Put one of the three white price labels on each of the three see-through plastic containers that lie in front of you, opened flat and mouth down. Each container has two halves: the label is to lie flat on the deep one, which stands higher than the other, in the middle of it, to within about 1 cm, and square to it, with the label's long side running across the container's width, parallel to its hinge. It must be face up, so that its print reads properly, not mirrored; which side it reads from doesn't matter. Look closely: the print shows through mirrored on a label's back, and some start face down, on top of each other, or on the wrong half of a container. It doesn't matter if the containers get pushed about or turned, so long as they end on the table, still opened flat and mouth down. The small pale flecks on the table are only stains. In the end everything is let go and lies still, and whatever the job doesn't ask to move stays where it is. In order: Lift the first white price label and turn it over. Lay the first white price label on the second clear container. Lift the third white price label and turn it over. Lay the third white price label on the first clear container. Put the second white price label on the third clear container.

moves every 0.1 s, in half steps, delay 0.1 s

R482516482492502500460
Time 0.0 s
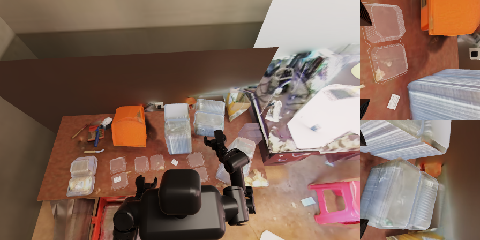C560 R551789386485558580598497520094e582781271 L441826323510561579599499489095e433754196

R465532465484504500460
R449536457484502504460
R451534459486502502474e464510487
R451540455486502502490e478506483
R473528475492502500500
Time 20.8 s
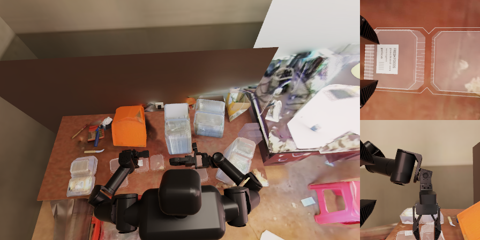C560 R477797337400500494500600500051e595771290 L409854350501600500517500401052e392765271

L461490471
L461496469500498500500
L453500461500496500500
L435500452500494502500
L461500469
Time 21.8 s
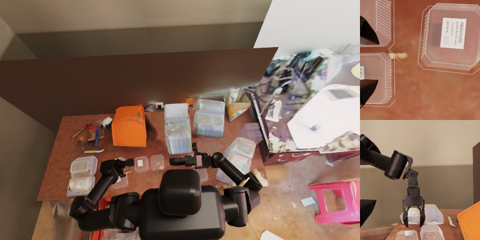C560 R478797337400500494500600500051e595771290 L386853333501600501523500403052e380752256

L459506467
L465510473500496500500
L465516473500496498500
L467512475
L476516481500496502500
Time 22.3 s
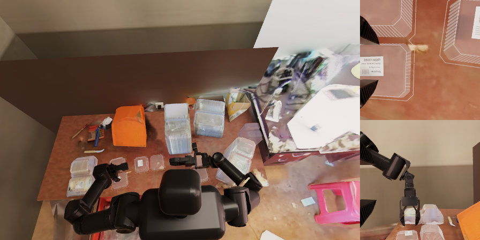C560 R478797337400500494500600500051e595771290 L376855326501600500528500404052e378748252

L478522485500494500500
L480520482
L490520490500496500500
L494520496
L496520494500496500500
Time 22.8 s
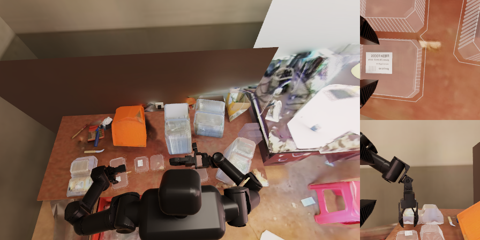C560 R478797337400500494500600500051e595771290 L372860322501600500531500405051e379749251

L494514498
L496512500
L498514500
L500516500
L500516500
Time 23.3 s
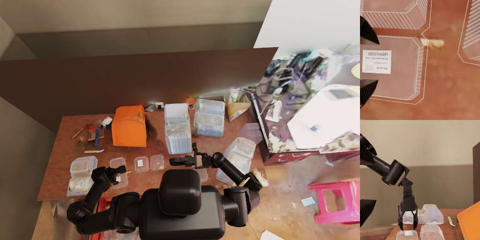C560 R478797337400500494500600500051e595771290 L371864322500600500533500405051e380751252

L500508500
hold
hold
hold
L498506500
L496512500500502500500
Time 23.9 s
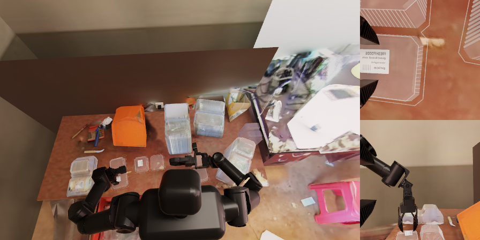C560 R478797337400500494500600500051e595771290 L371865322500600500533500405051e381753252

L498510500
L500508502
L500510502
L500510500
L500508500
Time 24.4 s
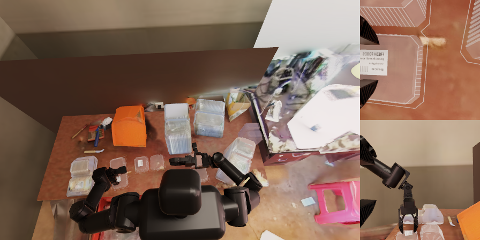C560 R478797337400500494500600500051e595771290 L370868322500600500532500405051e382754253

L500506500
L502506500
L500506500
L500506500
L500500500
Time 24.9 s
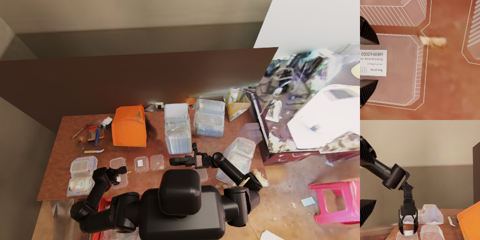C560 R478797337400500494500600500051e595771290 L370869322500600500532500405051e382755254

L500500500
hold
hold
L500498498500500500479
L500496498500500500479
L500498498500500500483
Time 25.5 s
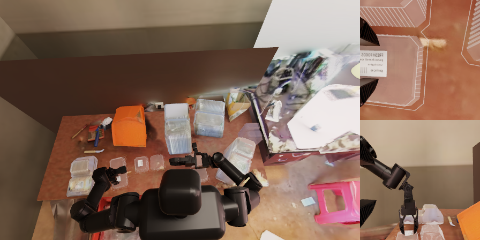C560 R478797337400500494500600500051e595771290 L370868323500600501532500405043e382755254

L502502496500500500493
L502502496500500500495
L500502496498500500495
L500502496498500500495
L502502496500500500505
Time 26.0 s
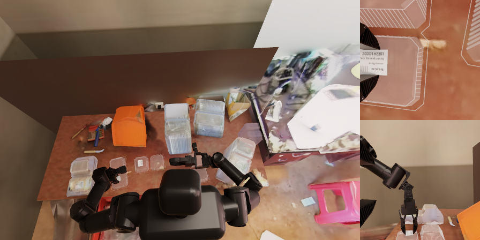C560 R478797337400500494500600500051e595771290 L370868323500600501532501405037e382755254

hold
L500502496
L500502496
hold
R496500500506500502514 L504472498500504492500
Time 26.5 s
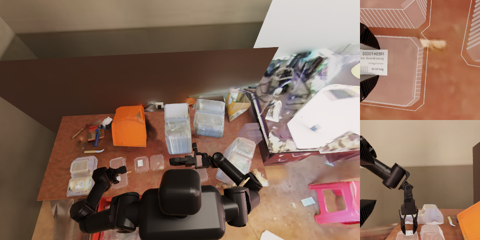C560 R478797337400500494500600500051e595771290 L370868323500600501531501405037e382754253

R490500498512500502514 L508442498500506484500
R492498500510500502512 L496448504500506490500
R490492498508498502505 L510452508502508490500
R490496500508500502500 L534448505502510482500
R488494500508500502500 L534434509504512480500
